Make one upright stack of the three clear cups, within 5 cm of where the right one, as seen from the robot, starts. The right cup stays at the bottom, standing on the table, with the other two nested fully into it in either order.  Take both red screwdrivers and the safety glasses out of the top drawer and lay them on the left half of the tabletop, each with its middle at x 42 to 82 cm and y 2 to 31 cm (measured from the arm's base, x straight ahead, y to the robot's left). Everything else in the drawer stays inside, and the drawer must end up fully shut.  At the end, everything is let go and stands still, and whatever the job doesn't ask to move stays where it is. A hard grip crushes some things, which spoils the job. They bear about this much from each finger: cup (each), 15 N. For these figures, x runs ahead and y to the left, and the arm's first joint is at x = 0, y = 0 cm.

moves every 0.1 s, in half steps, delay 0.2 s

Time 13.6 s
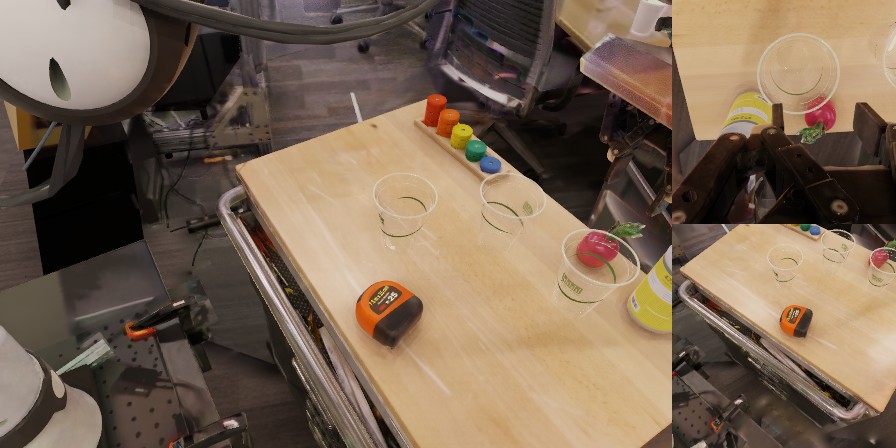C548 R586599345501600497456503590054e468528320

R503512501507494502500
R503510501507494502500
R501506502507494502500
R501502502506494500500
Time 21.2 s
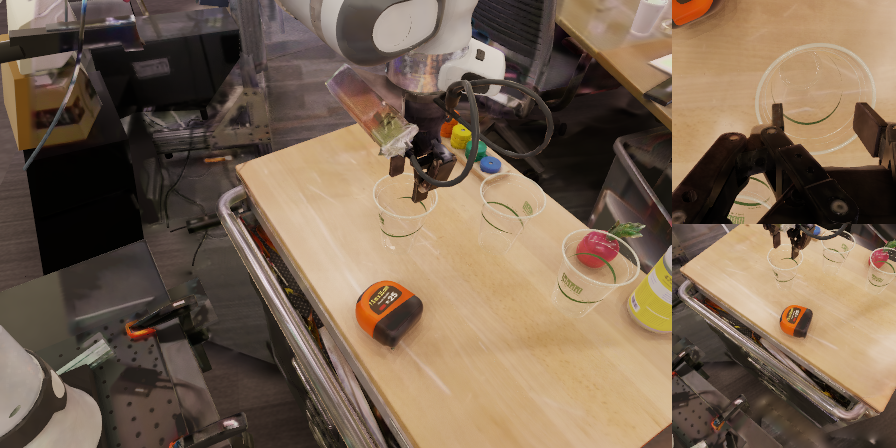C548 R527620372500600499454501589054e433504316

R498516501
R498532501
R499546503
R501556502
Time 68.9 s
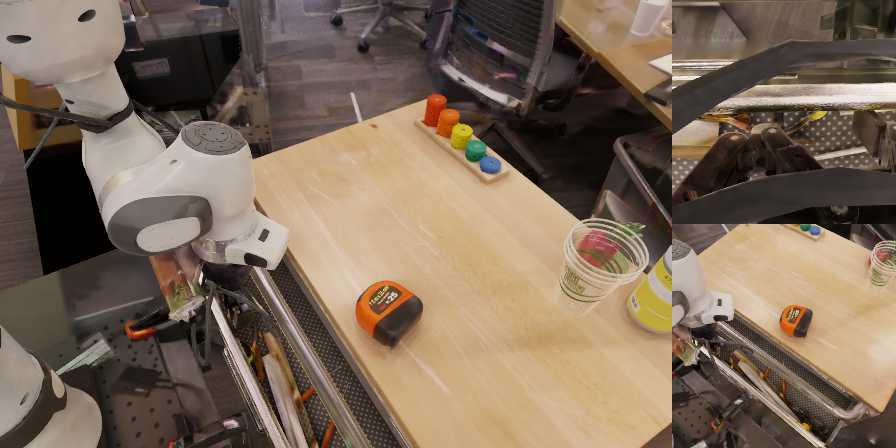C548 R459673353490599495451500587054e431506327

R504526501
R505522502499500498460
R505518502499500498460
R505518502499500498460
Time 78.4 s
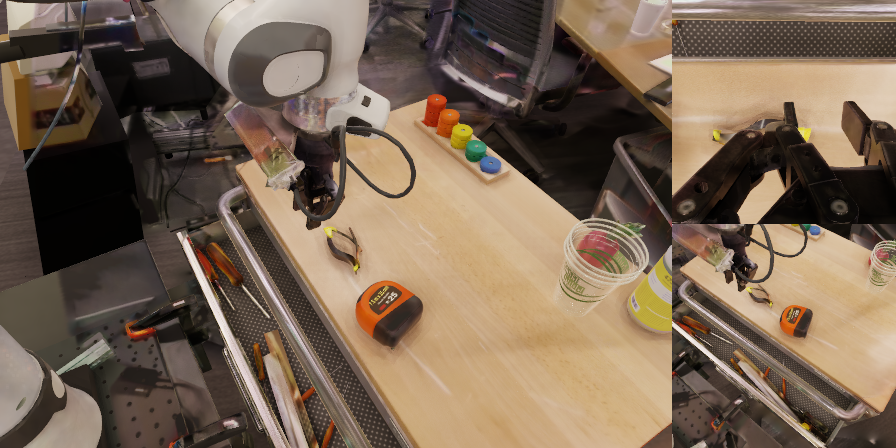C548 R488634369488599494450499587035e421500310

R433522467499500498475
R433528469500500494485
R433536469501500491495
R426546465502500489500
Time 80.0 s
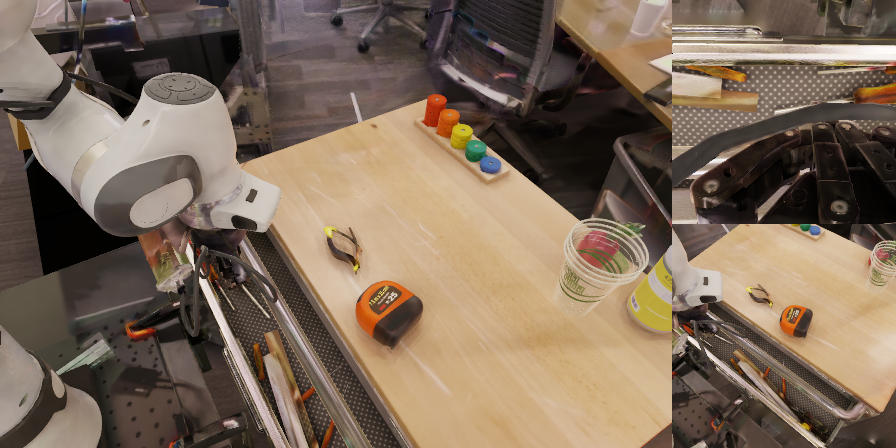C548 R461658356499600500450500587000e418499309

R499532504
R499532504501500497500
R499532504
R499534503
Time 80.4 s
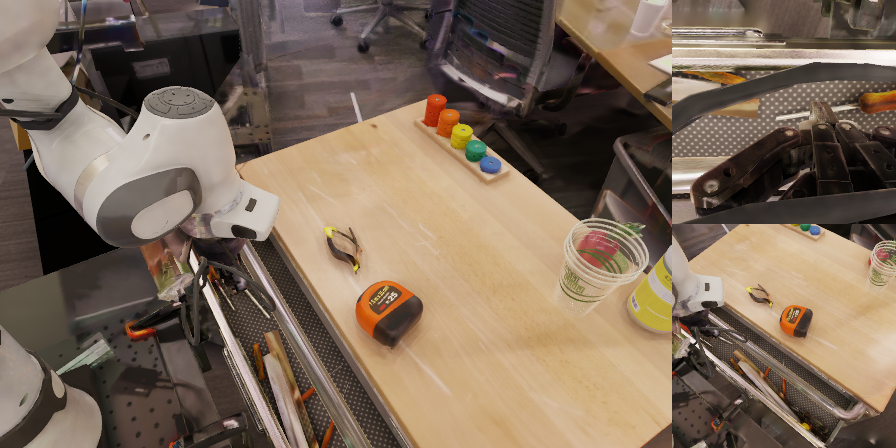C548 R462661356500600501450500586000e421500313

R499528503
R499522503
R499516504
R502512506
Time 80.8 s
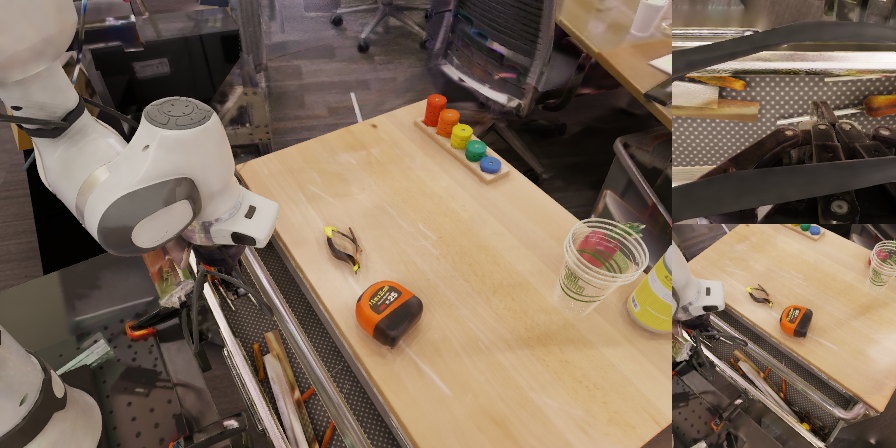C548 R461664356501600501450500587000e424501316

R502512506
R501510504
R503508503
R504506501
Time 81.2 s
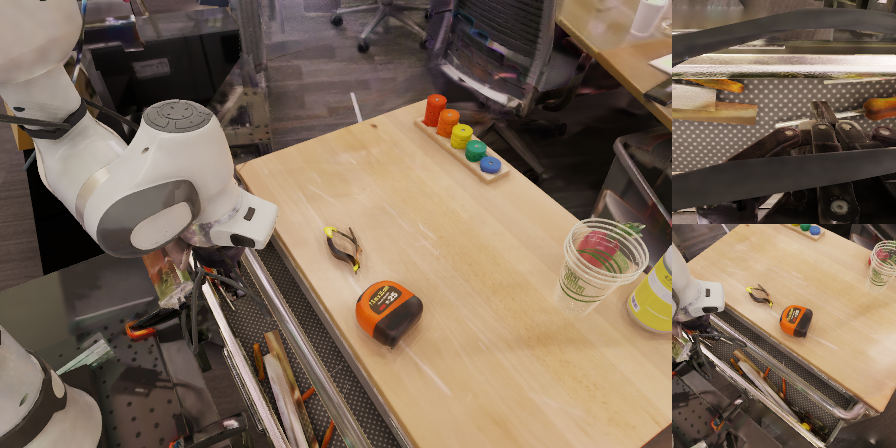C548 R461665356501600501450500587000e425502318

R506502498
R503500497
hold
hold
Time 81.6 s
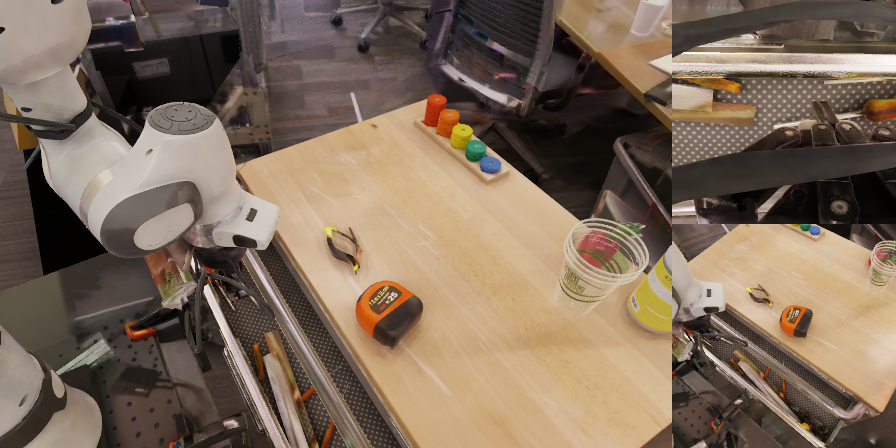C548 R462666357501600500450500586000e426502319

hold
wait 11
R500512500502500495500
R502528499504500494500
R504542501505500492500
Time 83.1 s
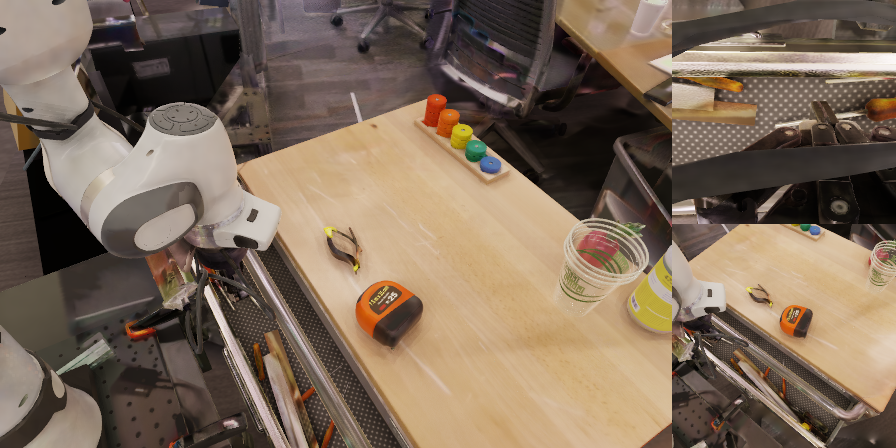C548 R462666357501600501450500586000e427503320

R508554504504500492500
R509562507502500493500
R510566509502502495500
R510562511
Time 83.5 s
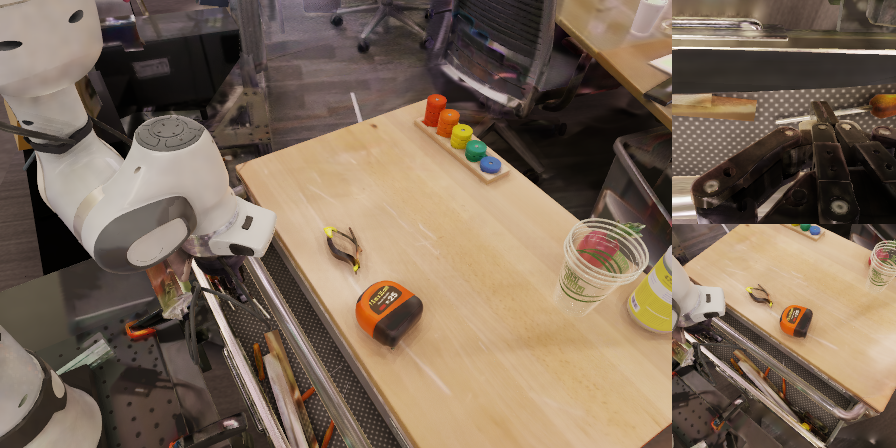C548 R463669357507600505449499586000e430505324

R512560510
R512556510
R512552510
R510542509
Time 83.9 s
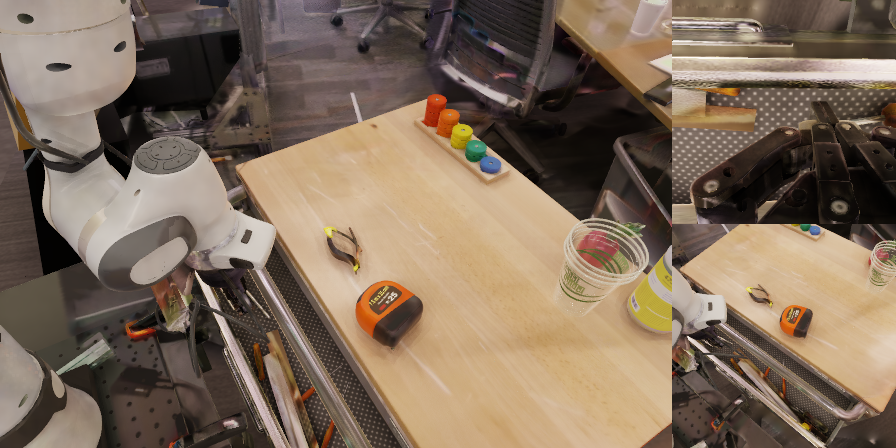C548 R464675357509599506449499586000e436510331

R506534506
R505526519503502497500
R504522535509504495500
R502520546512504492500
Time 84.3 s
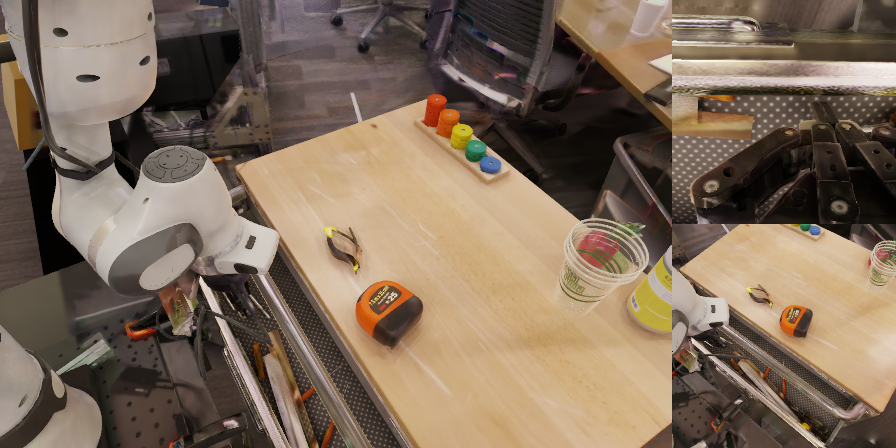C548 R464678358509599507449499586000e440513335

R497520552512504493500
R490520555512502493500
R484520555511502494500
R479520554510504492500
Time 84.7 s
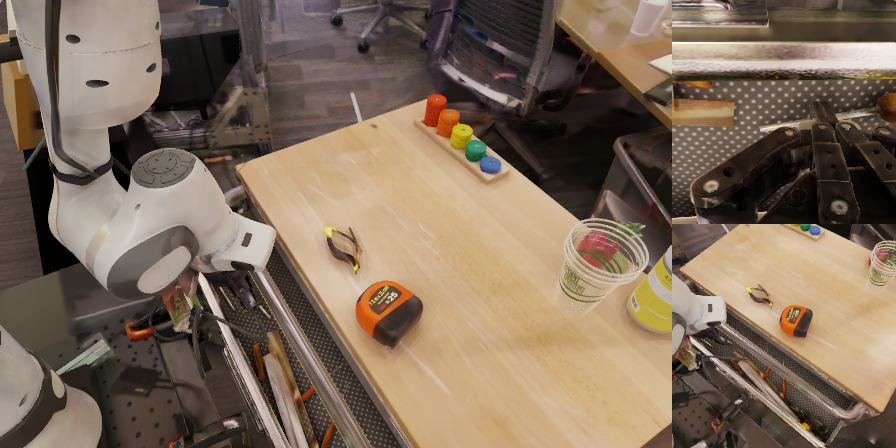C548 R465678364515598514450496586000e440516339

R477518553507504491500
R481518536504504494500e491526546
R487516522e496520529
R489498504
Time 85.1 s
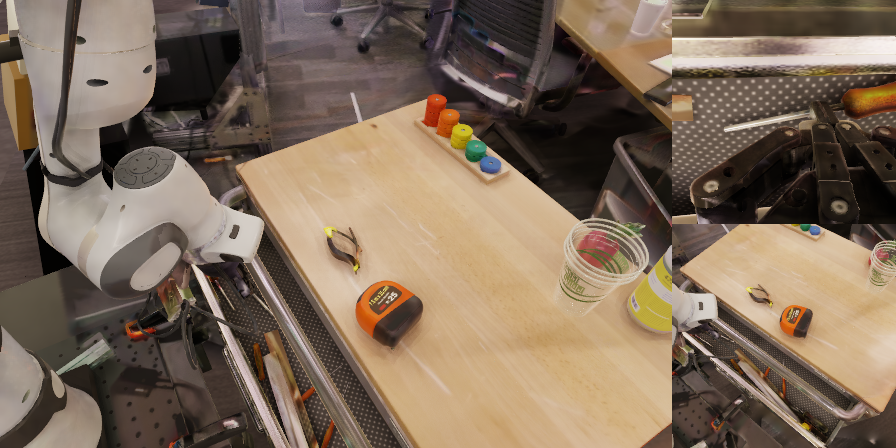C548 R462677371519596519449493586000e439518343

R488482491499502503500
R480466492
R471454491500502506500
R462454505498506511540
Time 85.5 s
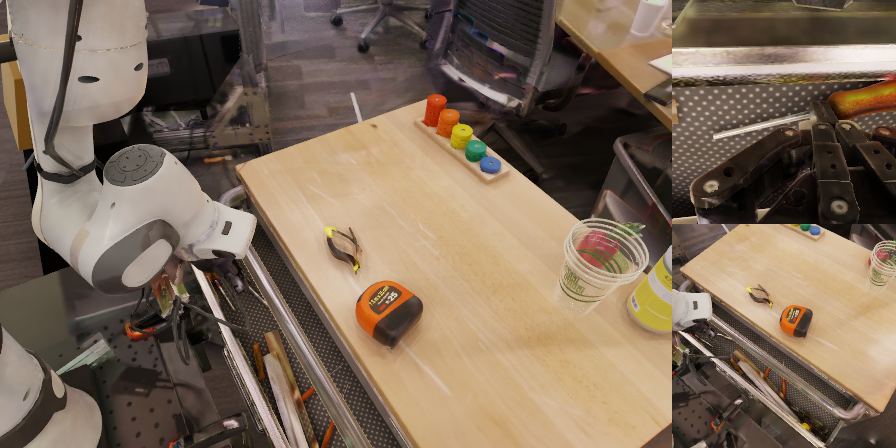C548 R461676371520596519450493586000e437517343

R457460516497508516540
R461468522497510516540
R468476522495510515540
R472484516494510513540
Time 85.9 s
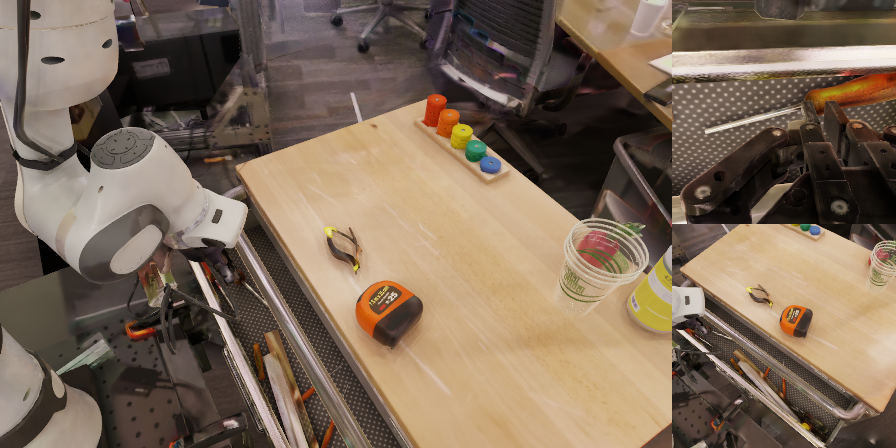C548 R456670374515597520452490587022e432511337

R478490514493508511540
R480494516495508510540
R481496518495508508534
R481498518493508511525
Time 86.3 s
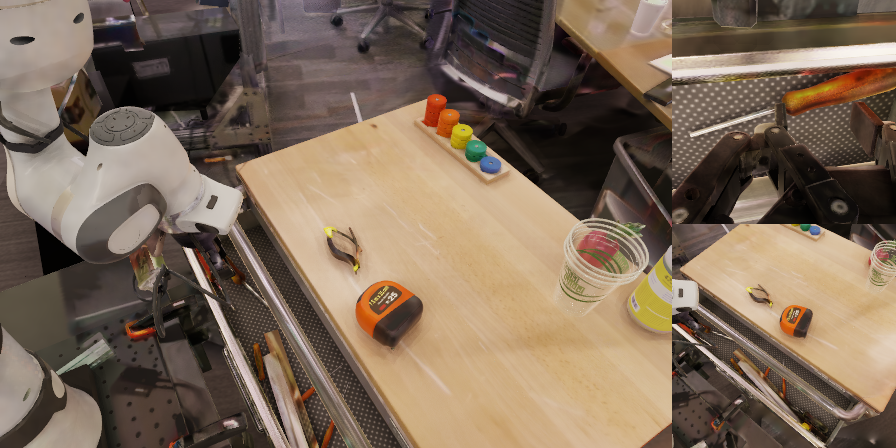C548 R453668376512598518454490588060e428507332

R480498520493508511515
R481498519493508511506
R488500515495506508500
R493502509496506506500
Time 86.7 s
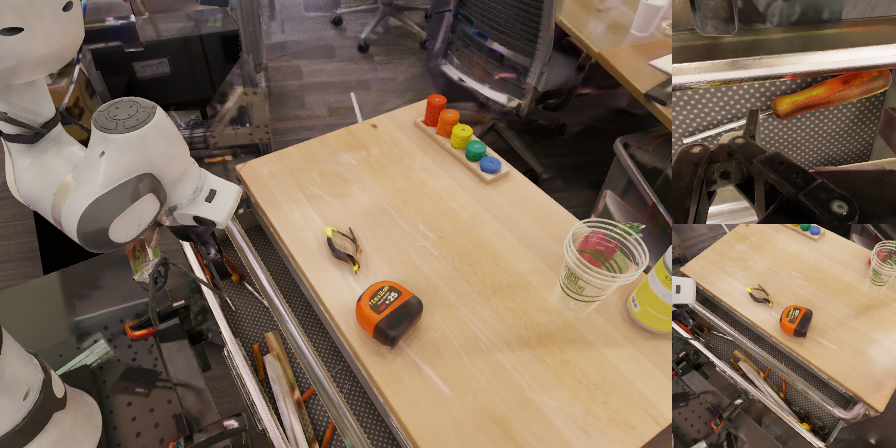C548 R451667378509598516456490589085e426506331

R494502506498504505500
R493504505498504505500
R493504505498504505500
R495504504
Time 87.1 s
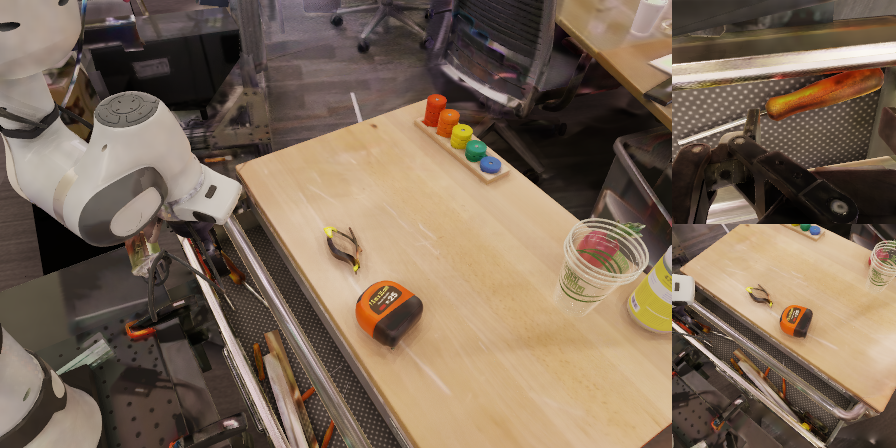C548 R450667378508598516457489590085e426506330

R499502504
hold
hold
hold
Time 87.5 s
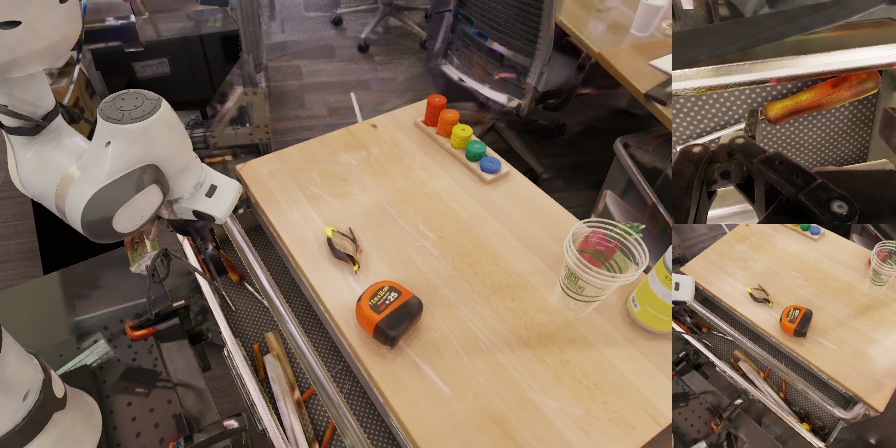C548 R450667379507599514459490591085e426506330

hold
hold
hold
R507496472494494500460
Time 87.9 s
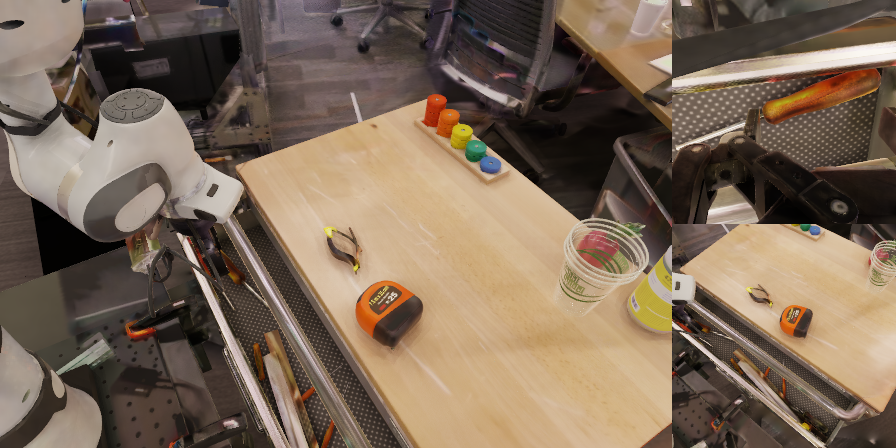C548 R450667379507599514459489591085e426506330

R517490447489488500460
R528488435489484498460
R533484433490482495460
R529490439490480495460
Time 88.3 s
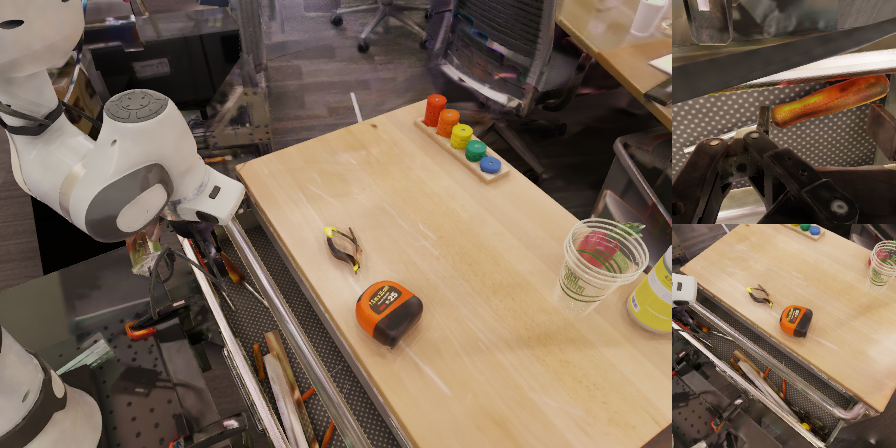C548 R452667375505599511457493590061e426505329

R526496448490480495460
R524516461492480496460
R528536471494480496468
R526552482496482495479
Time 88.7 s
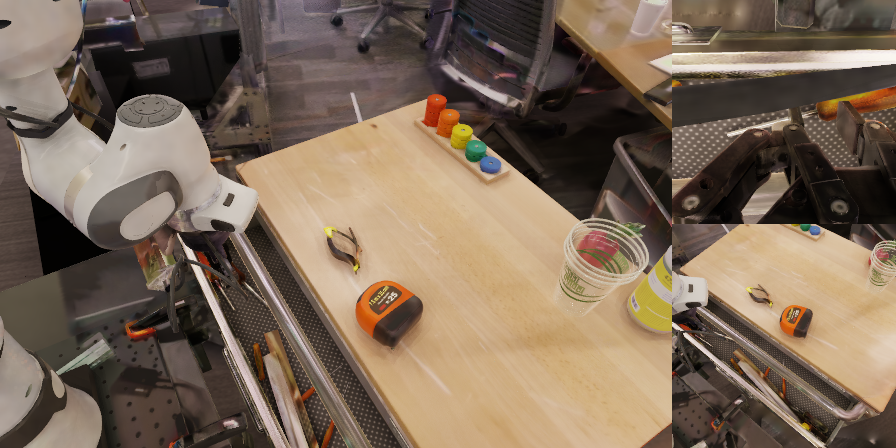C548 R457667367506600506450498586021e426505327

R526566495498484494488
R521566505500488494500
R517564511501492496500
R517556511501494496500
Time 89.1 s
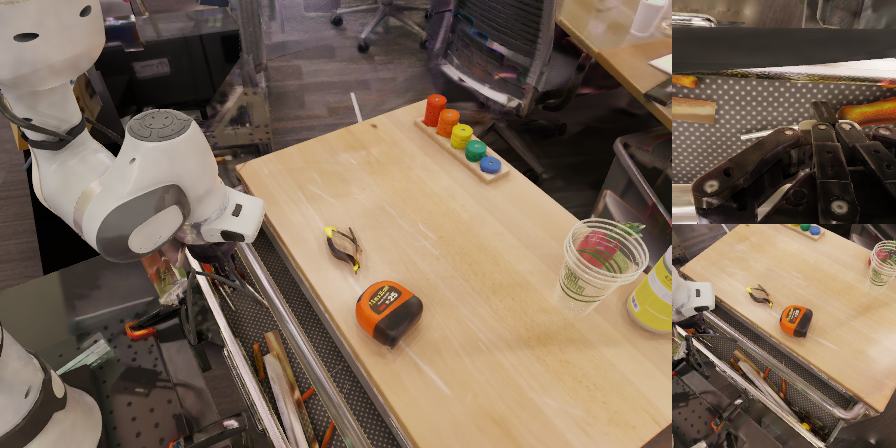C548 R459672365507600505445500583000e430508331

R516550509501494497500
R515536505503494497500
R513524502503496497500
R515516499505500492500
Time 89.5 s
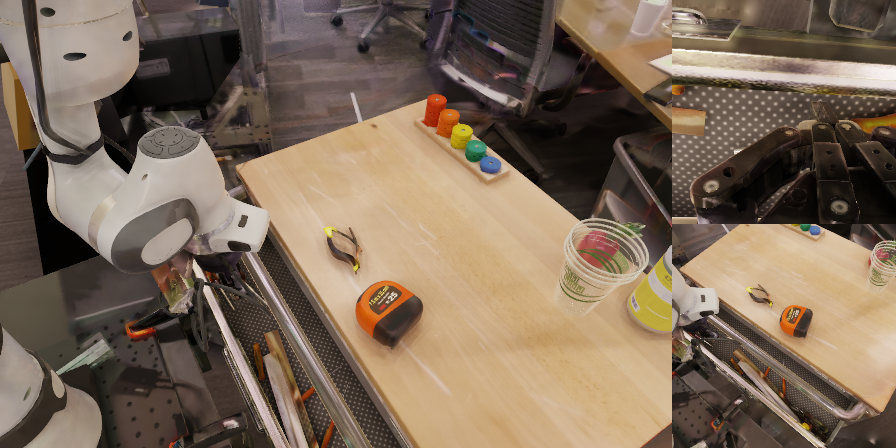C548 R459679366507600504444500583000e435513338

R517510500508502487500
R520508501510504481500
R519506500512506479500
R511508513510510480500
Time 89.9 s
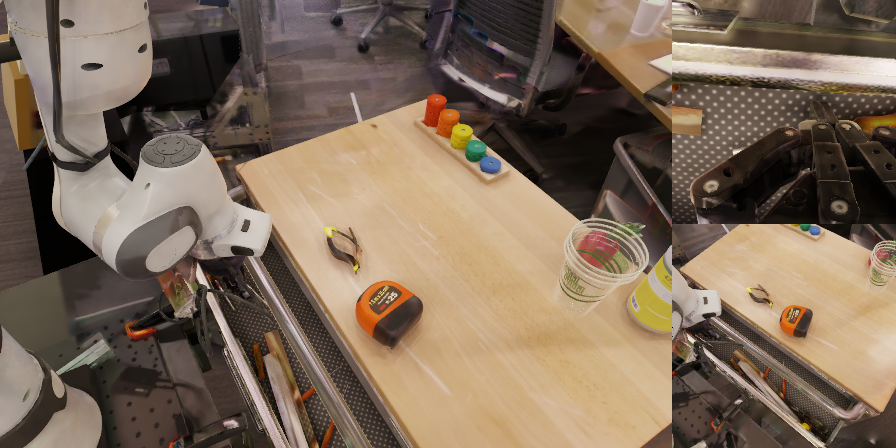C548 R461680367510599508445499583000e437515341

R503508526508510480500
R498506537506512481500
R497506544507512483500
R500504530505508485500
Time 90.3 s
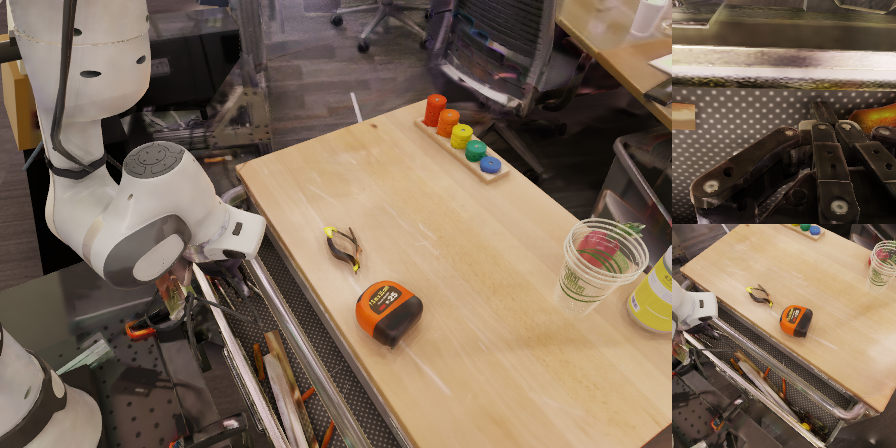C548 R461680370517598512449499586000e436518345

R505502513502504489500
R502484495503502490500
R499466485504500492500
R489452483505500496500
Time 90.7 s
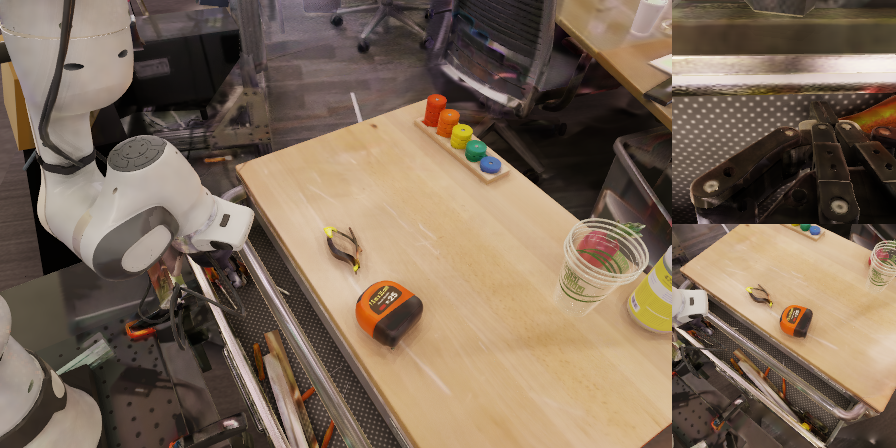C548 R460680374520597513451499587000e432519349

R481442483506500498500
R471440496504502505540
R462442507502504512540
R465452515501506515540
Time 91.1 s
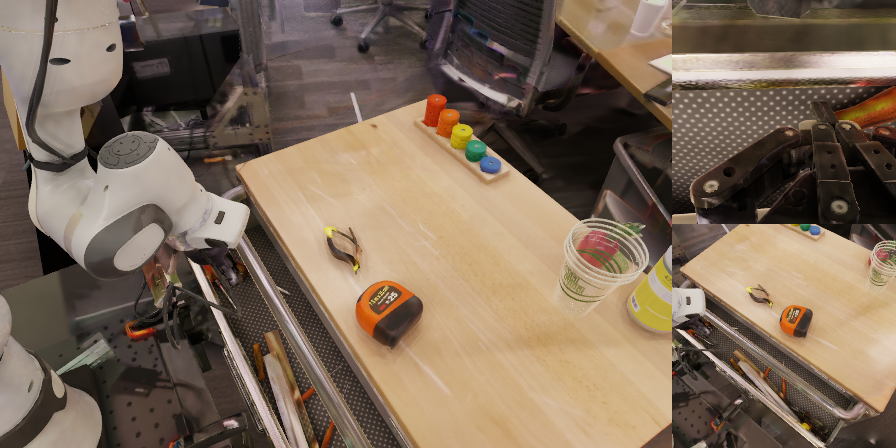C548 R458675373520597514451497587003e429515345

R472458516500506513540
R481468511500506511540
R486478507499504509540
R491484503500504506540
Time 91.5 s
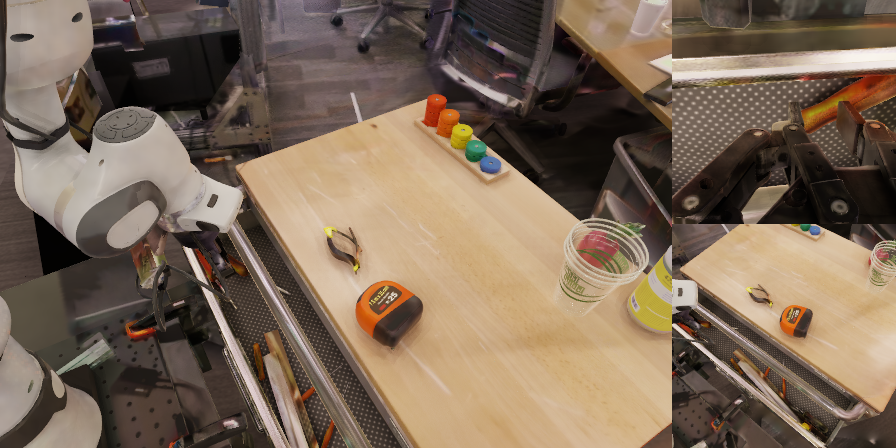C548 R453670377513598514454494589041e426509337

R491488505498502505535
R489492506498502507525
R487492511498504507516
R491492510499504504506
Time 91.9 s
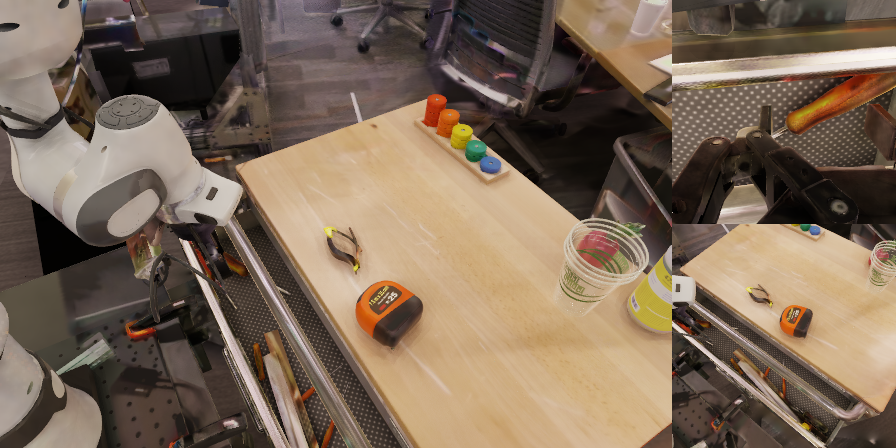C548 R451669378509599513456493589078e425507334

R496492506
R499494503
R500496500
R500496500
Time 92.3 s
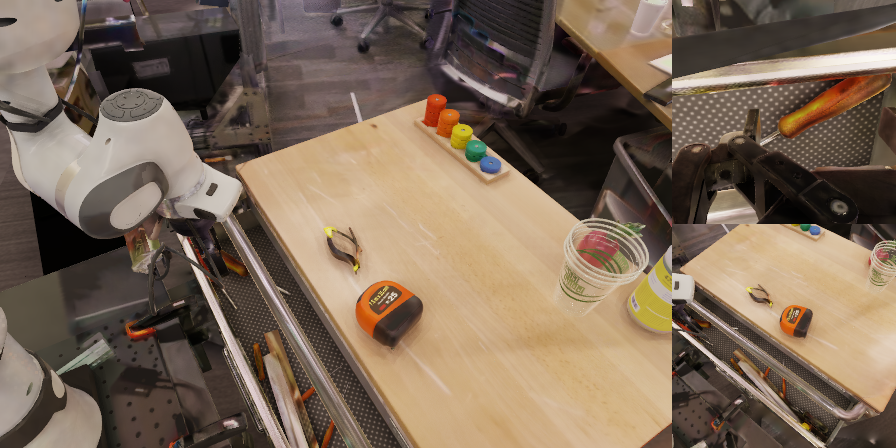C548 R450668379508599512457492590084e424507332

R500496500
R500496500
hold
hold
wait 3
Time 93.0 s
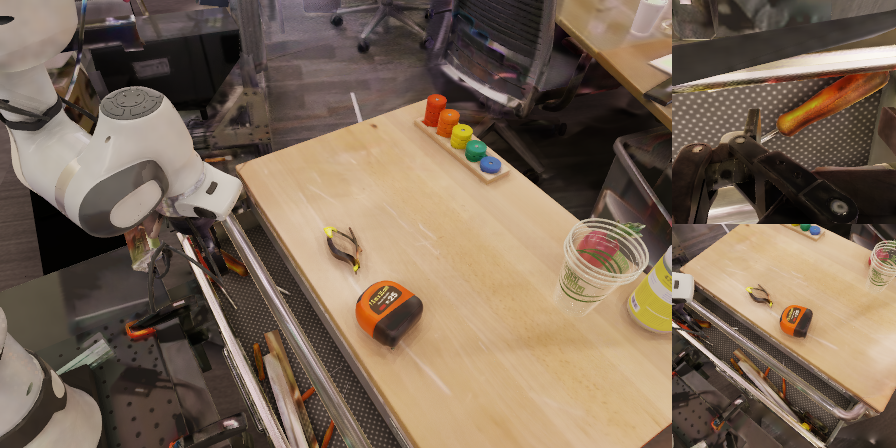C548 R450668379508599512458492590084e424506332

hold
R499508498502496495500
R502516499507494489500
R510520503512492485500
R514528503513494483500
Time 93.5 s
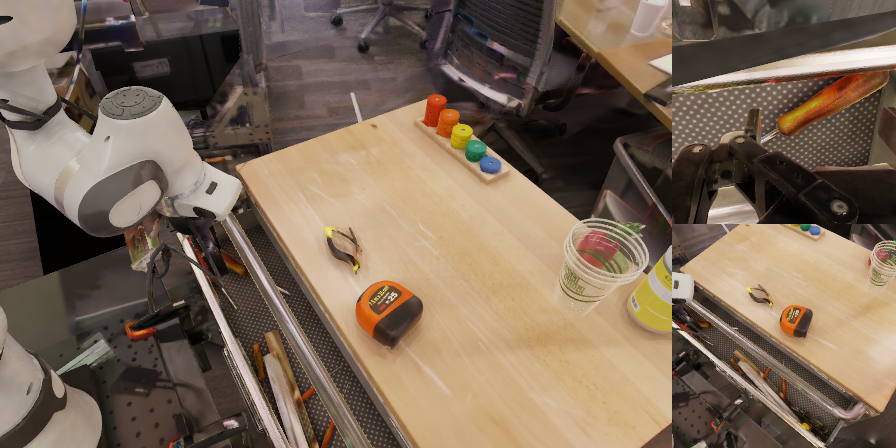C548 R450667379509599514457491590084e424507334

R519534506512494481500
R519538512510496480500
R522544515506498476500
R525548516503502473500
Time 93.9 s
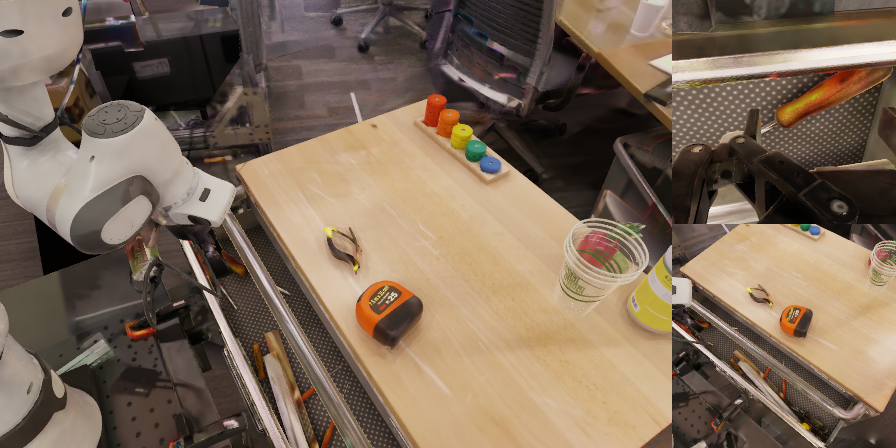C548 R452669380516597520456489589084e425510339

R528546518499500475500
R527544516497500480500
R530540513498500482500
R534538511496500484500
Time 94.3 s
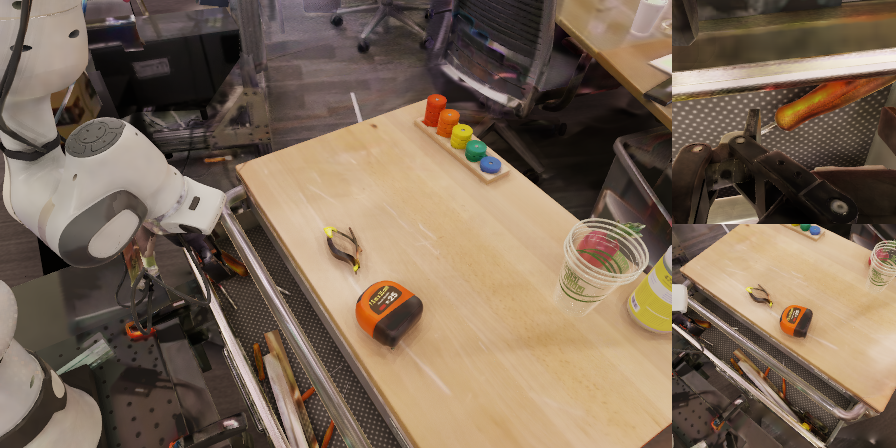C548 R452673381526595520457492590084e424516349

R536538511497500486500
R532542512496502489500
R532544512497502491500
R532546512497500491500
